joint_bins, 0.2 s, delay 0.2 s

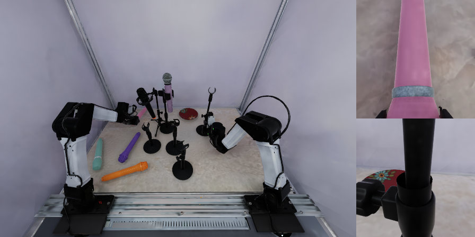R joints 31 124 47 71 23 1, 467 -189 91, 98 15 -11, 15 -99 1, 14. L joints -8 119 73 0 3 2, 529 326 49, 69 -14 -71, -19 -98 1, 44. Camera -167 3 662, 76 0 -65, 0 -100 0

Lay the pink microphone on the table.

128 128 128 128 128 128 0 128 131 126 132 128 128 0
